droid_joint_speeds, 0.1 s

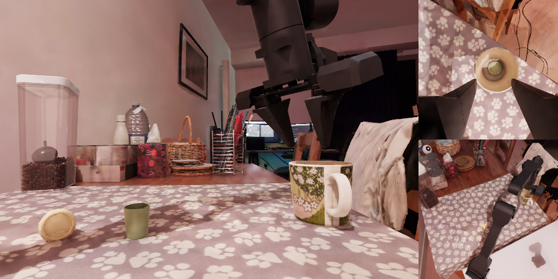R joints -58 136 128 -63 0 0, 279 -457 114, 17 -27 -95, -85 -52 0, 50. Camera -42 -322 109, 100 0 2, 0 -100 -2

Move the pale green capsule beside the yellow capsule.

[0.01, 0.03, 0.00, 0.05, 0.00, 0.01, 0.44]
